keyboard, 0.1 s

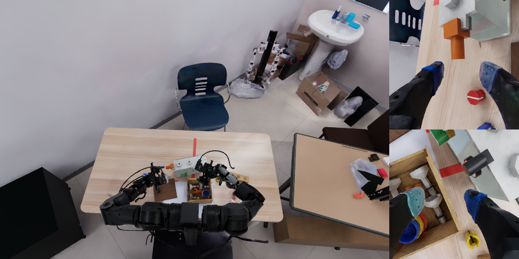R 34 1188 453, -51 84 21, 35 -2 94, 45. L -174 1185 479, 51 54 67, 15 71 -69, 39. Camera 1321, 0 84 54, 100 -1 0

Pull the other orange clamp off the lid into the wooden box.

R> d4 r8 w23 i1 e3 j3
